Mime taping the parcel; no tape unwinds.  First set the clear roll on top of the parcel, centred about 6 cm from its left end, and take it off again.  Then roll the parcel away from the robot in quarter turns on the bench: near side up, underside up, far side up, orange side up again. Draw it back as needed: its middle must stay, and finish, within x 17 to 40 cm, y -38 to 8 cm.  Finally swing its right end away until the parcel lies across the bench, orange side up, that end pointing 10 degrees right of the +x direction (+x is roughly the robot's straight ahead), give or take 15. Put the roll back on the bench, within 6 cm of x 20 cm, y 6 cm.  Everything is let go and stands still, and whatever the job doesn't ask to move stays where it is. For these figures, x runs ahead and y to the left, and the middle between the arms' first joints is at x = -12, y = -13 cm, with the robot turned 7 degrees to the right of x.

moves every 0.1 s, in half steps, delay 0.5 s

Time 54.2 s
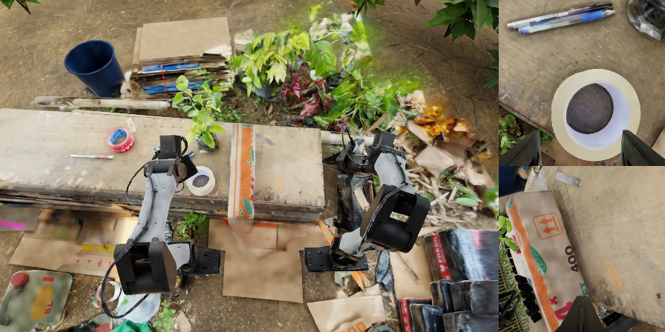C563 R560706360426556537549583471000 L440704350492588547583480553049

R500500500500498500540
R500500500500498500536 L500496504
R500500500500500500511 L500496506
R500498502500500500506 L500498506
L500498504
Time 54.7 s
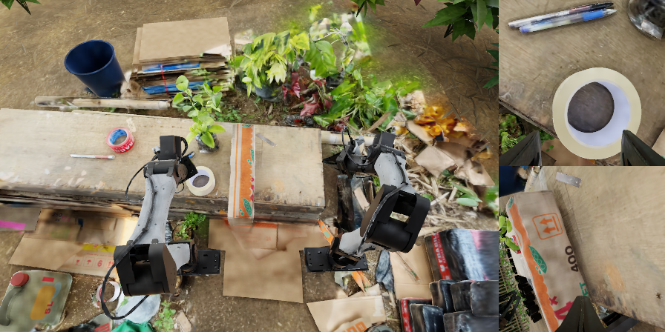C563 R560706360426556537549583471007 L440704350492588547583480553049

hold
hold
hold
hold
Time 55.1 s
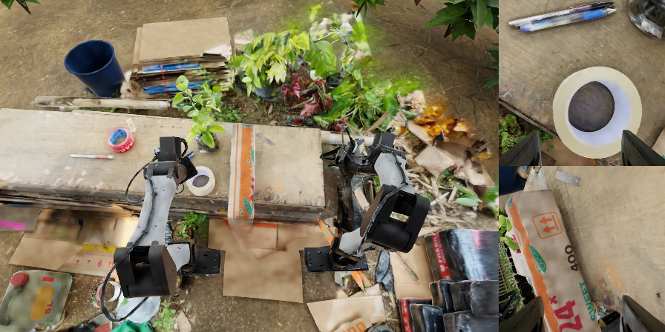C563 R560706360426556537549582471050 L440704350492588547583479552049

hold
hold
hold
hold
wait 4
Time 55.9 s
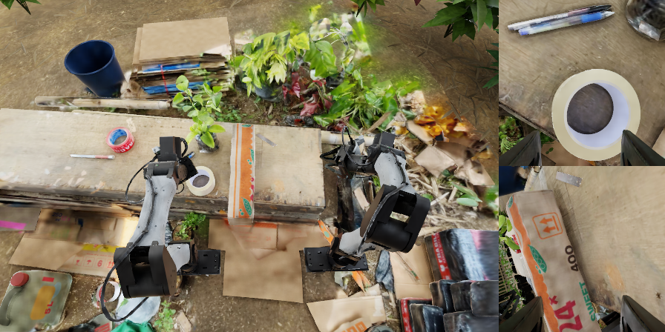C563 R560706360426556537549582471050 L440703350492587548583479552049

hold
hold
hold
hold
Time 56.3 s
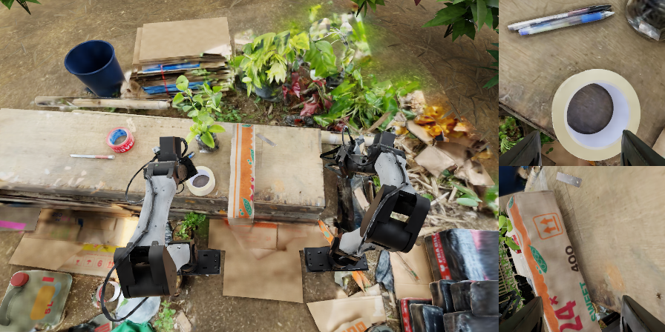C563 R560706360426556537549583471050 L440703350492587548583479552049

done
